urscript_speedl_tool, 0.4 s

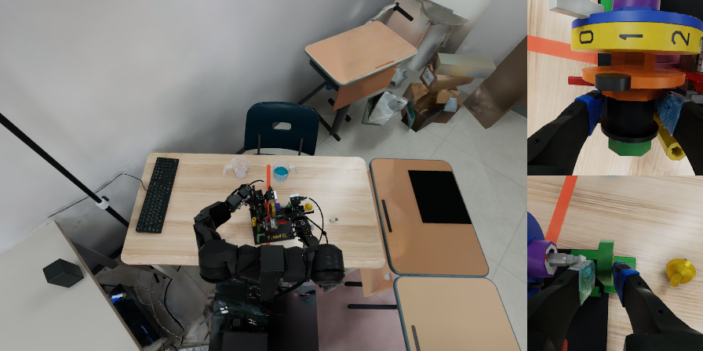R 148 1165 511, -12 64 76, 99 -1 16, 14. L 21 1176 503, 39 92 6, 16 -1 -99, 44. Camera 1268, 2 87 50, 100 -2 0

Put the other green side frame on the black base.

speedl(in_tool([-0.006, 0.000, 0.005, 0.00, 0.00, 0.00]), a=5) # right
rq_move(255) # right
speedl(in_tool([0.000, 0.000, 0.000, 0.00, 0.00, 0.00]), a=5) # left
rq_move(255) # left
